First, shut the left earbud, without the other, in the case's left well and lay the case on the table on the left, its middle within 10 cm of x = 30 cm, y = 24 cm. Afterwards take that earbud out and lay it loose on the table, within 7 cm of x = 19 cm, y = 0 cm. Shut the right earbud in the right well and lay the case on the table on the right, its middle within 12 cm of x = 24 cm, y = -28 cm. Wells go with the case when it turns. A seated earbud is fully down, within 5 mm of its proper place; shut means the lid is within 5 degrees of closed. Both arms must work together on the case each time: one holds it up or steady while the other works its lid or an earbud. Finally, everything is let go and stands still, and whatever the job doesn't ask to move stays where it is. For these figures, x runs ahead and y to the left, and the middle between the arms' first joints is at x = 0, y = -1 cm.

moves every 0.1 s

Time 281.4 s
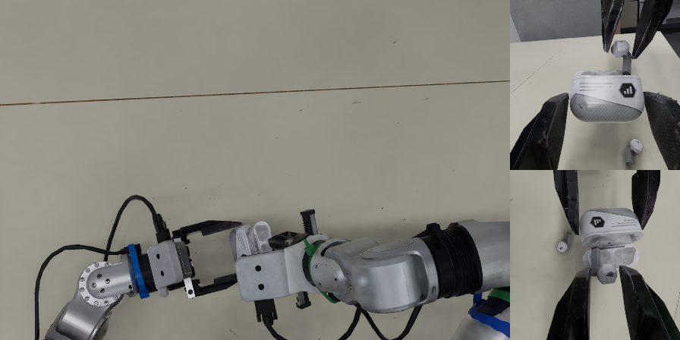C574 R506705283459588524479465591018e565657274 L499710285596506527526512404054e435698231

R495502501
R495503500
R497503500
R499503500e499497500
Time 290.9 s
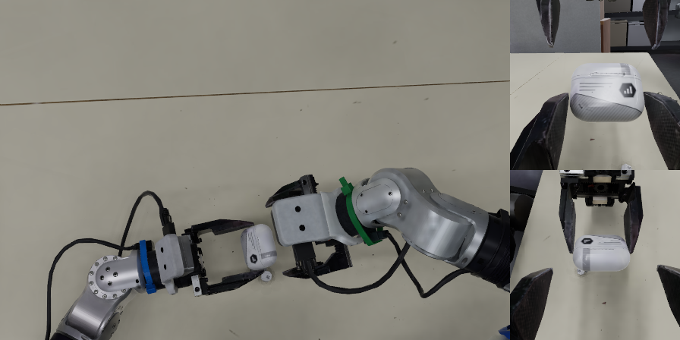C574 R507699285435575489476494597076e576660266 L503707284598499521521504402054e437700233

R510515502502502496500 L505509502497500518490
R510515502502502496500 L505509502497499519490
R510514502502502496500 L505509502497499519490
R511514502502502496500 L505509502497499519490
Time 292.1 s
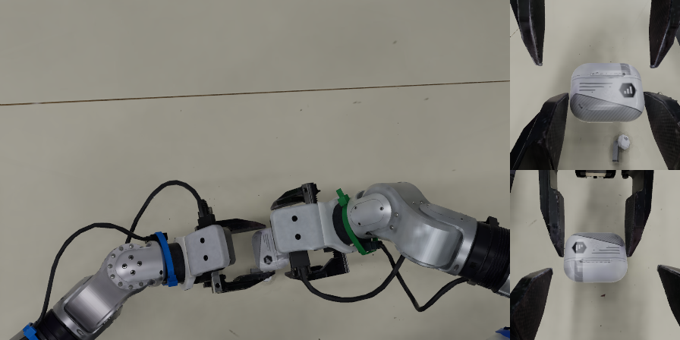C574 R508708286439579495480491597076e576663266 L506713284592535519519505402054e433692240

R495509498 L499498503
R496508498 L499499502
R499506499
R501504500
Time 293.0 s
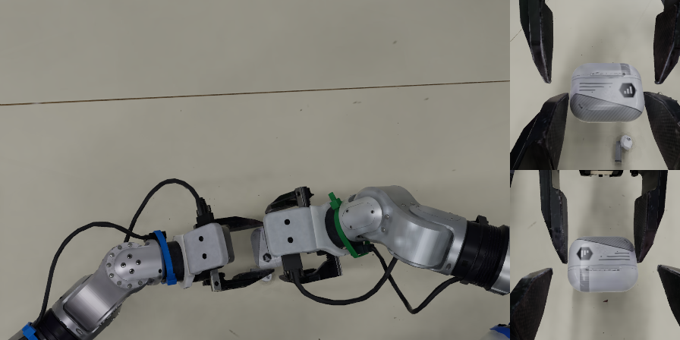C574 R507710286440579494480492598076e575664267 L505712285592534520520505402054e433692240

hold
hold
hold
R500501500499500501460
R501502501498501502460
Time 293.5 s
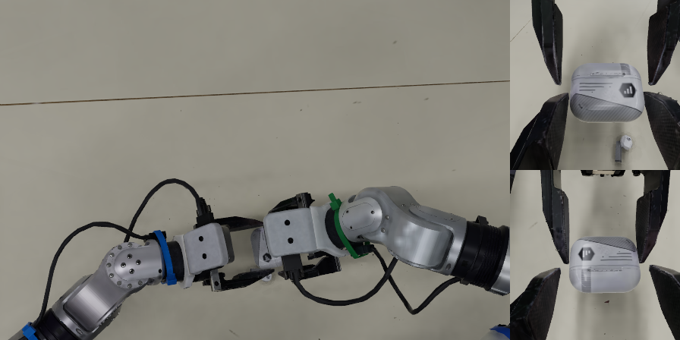C574 R507711285439579493480492598059e575664267 L505712285592534520519505402054e433692240

R501502501499501501460
R501501501500501500460
R501501501500501500460
R501501501500500500460
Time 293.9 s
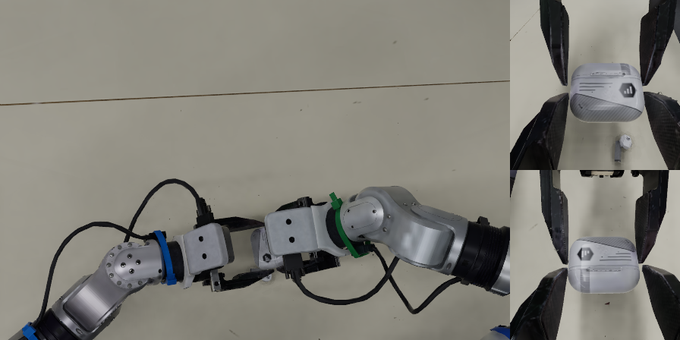C574 R506711285438578493480493598053e575665267 L505712285592534520519505402054e433692240

hold
hold
hold
hold
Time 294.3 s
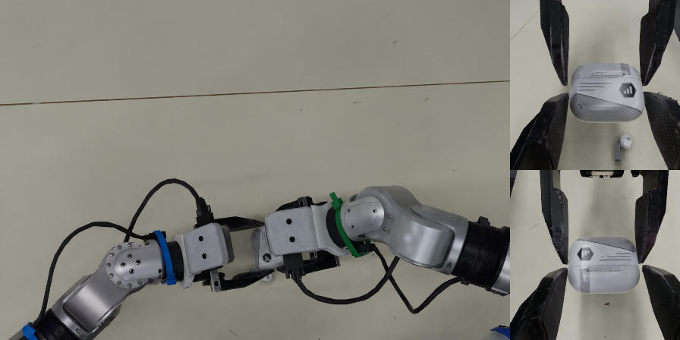C574 R506711286438578493479493598053e575665267 L505712285592534520520505402054e433692240

L500500500500500500522
L500500500500500500522
L500500500500500500519
R498498499
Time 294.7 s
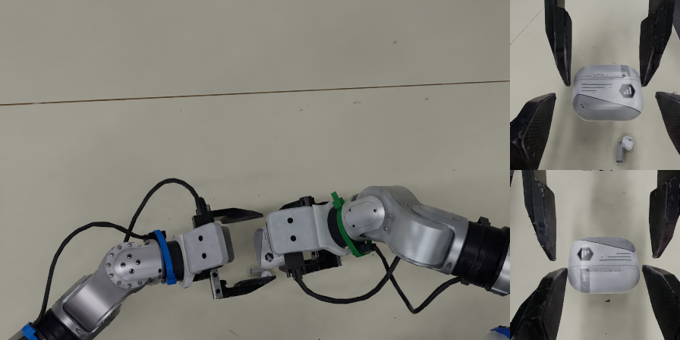C574 R507712286439579493480493598053e575665267 L505712285592534521520506402074e433692240

R498498499
R499498500
hold
L494498498
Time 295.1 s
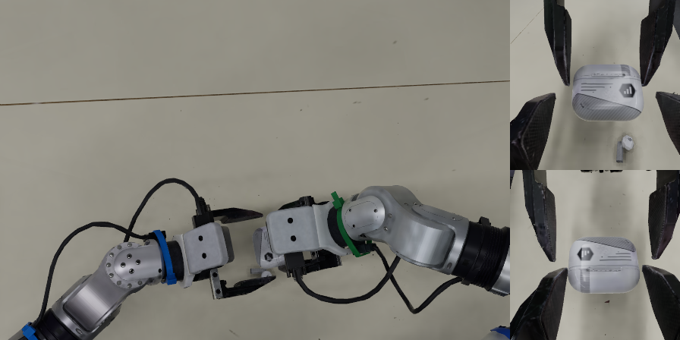C574 R507711286438578493480493598053e575665266 L505712285592534521520506402074e432692240

L488496497
R514500502499505502490 L484493496
R529502503499510505490 L484491495
R525502502499509504490 L490493496
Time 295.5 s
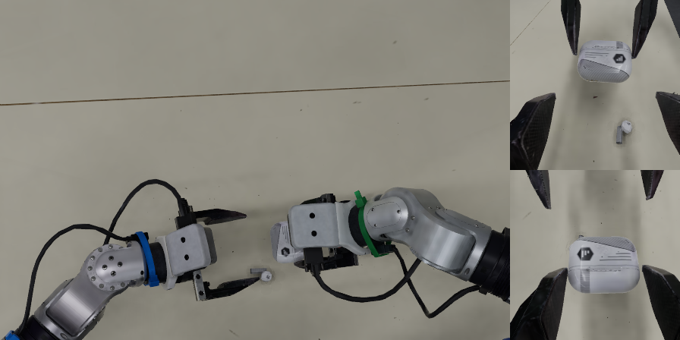C574 R514712288437577498490494599053e579664261 L500711285591535522521506402074e430689237

R522501500500507506490 L490493496
R525502500499507507490 L490493496
R526504501499508505490 L490495497
R526504503500508506490 L495496498
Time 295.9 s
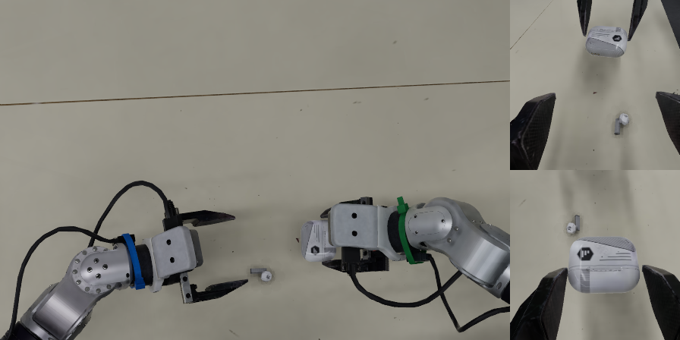C574 R523713288432573504499494600053e584663253 L496709284591535521521506402074e428687235

R529506503499509506490 L499498499
R529507503499509505490
R528508502499508506490
R531510502499510507490
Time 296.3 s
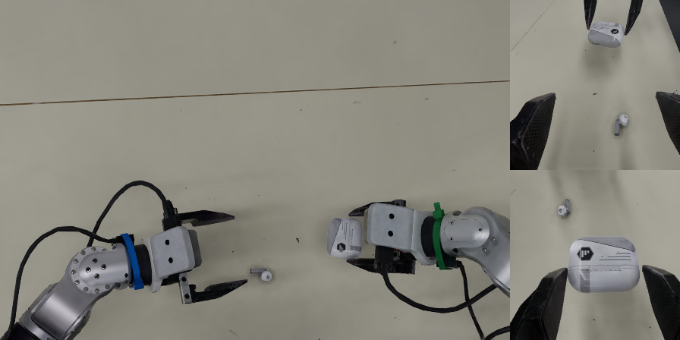C574 R533716289429569511510495599053e586661247 L496708284592534521520506402074e428687235

R529510502498509505490
R528510503499510506490
R531512503498511507490
R528512503498511506490
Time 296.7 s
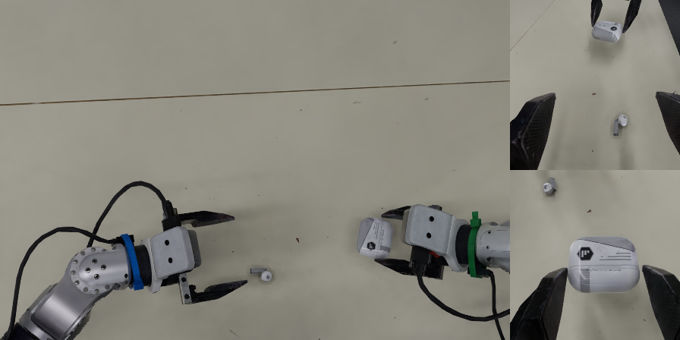C574 R544720290426565518522497598053e587662245 L496708283592534521521506402074e428687235

R526513504499510505490
R522515502498509505490
R523517501498510505490
R518511502498508504490
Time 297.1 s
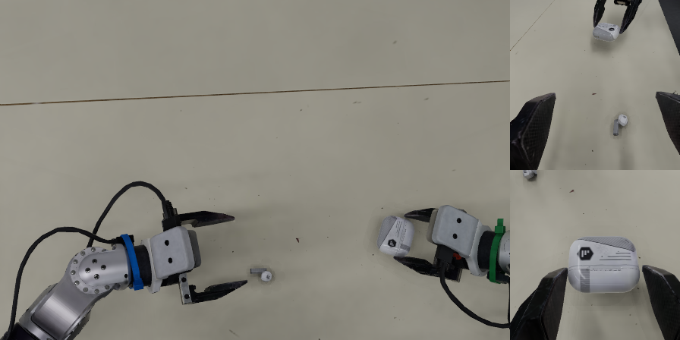C574 R551725291425562524530500595053e587666245 L496709283592534521521506402074e428687235

R512511501499505502490
R509513500499503501490
R508515498
R508513498
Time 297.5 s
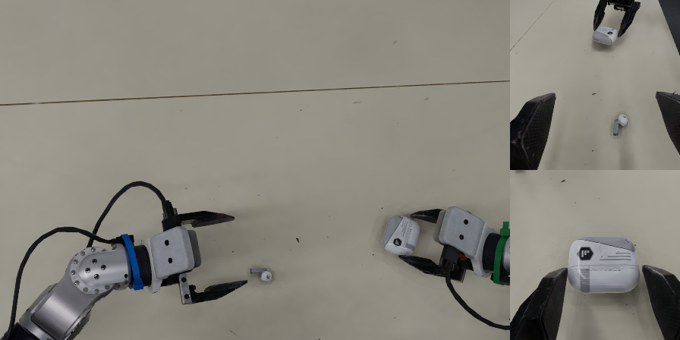C574 R553728292425560526533500595053e587669246 L496709283592534521521506402074e428687235

R507511498
R507511497
R506511497
R506511497
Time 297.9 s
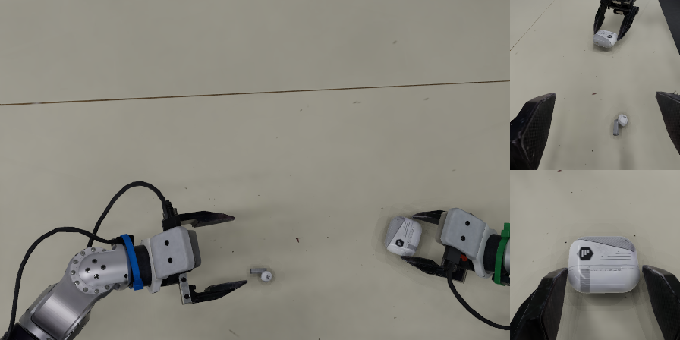C574 R554731293425560526533499595053e587672246 L496709283592534521521506402074e428687235

R505508497e500509497
R505506497e500506496
R503502499
R502501500
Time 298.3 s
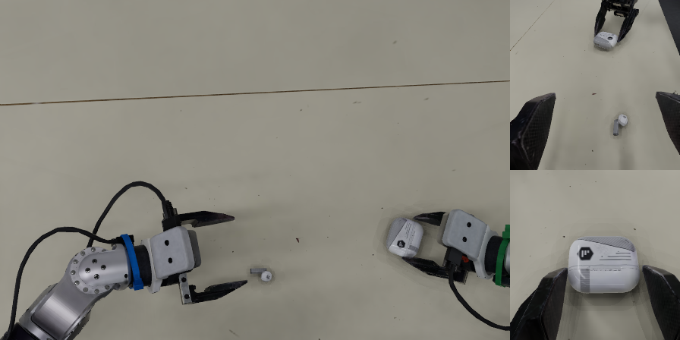C574 R555733292425560527533500594053e587674245 L496709283592534521521506402074e428687235

R502502497
R502502498
R502502498
R502502498
R501501498
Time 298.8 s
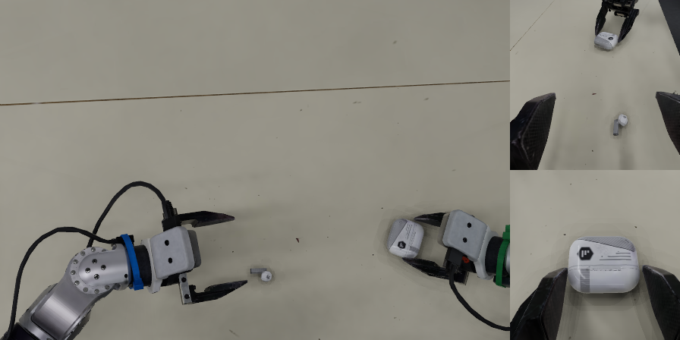C574 R555733292425561526533500594053e587674245 L496709283592534521521506402074e428687235

hold
hold
hold
R501500500500500500523
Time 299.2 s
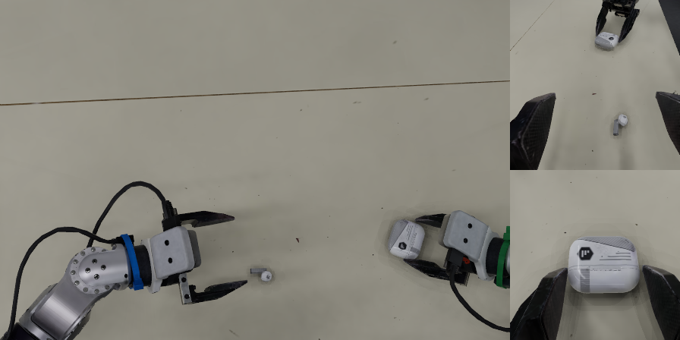C574 R556733292425561526534501594054e587674245 L496709283592534521521506402074e428687235

R501500500500500500523
R500500501500500500519
hold
hold
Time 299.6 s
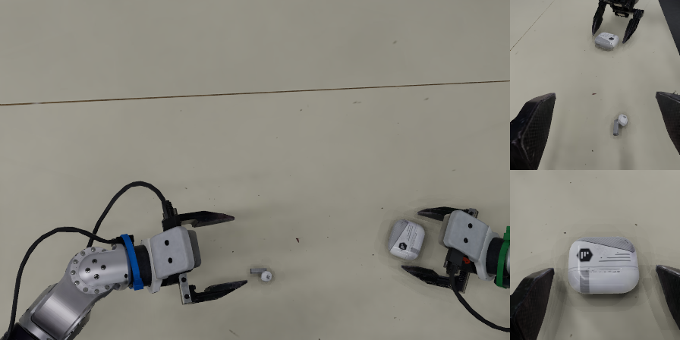C574 R556733292425561526534501594074e587673245 L496709283592534521521506402074e428687235

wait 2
R506489498
R513477495
R517467494
R516466494
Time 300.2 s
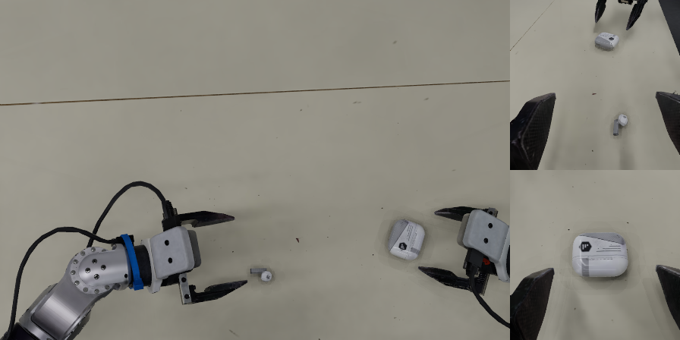C574 R561726290426562526534501594074e588668243 L496709283592534521521506402074e428687235

R509478496
R504489499
R500498500
hold
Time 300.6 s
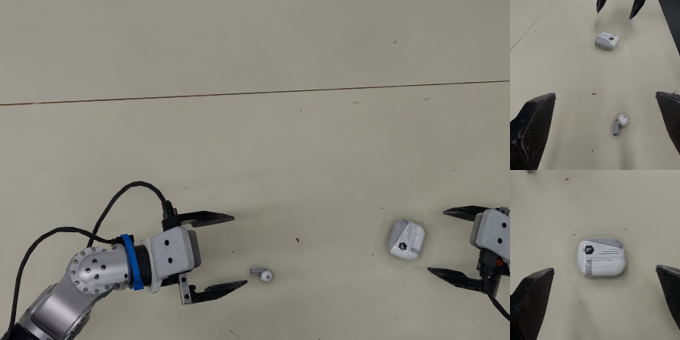C574 R562722289425560526533502594074e588665242 L496709283592534521521506402074e428687235

hold
hold
hold
hold
hold
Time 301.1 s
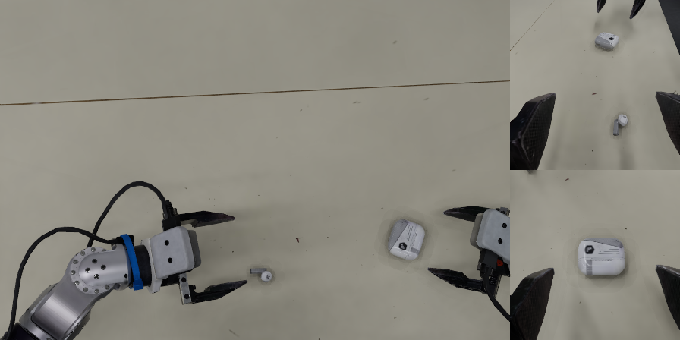C574 R562722289425560526533501594074e588665242 L496709283592534521521506402074e428687235

hold
hold
hold
hold
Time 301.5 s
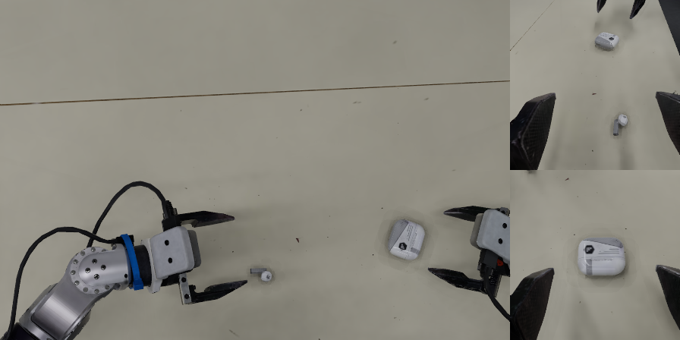C574 R562722289425560526533501594074e588665242 L496709283592534521521506402074e428687235

hold
hold
hold
hold
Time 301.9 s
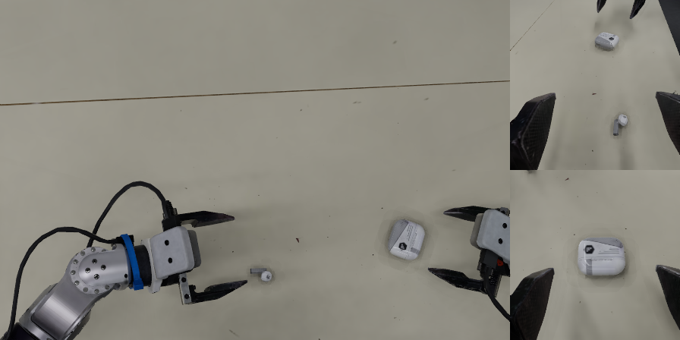C574 R562722289425560526533501594074e588665242 L496709283592534521521506402074e428687235

done
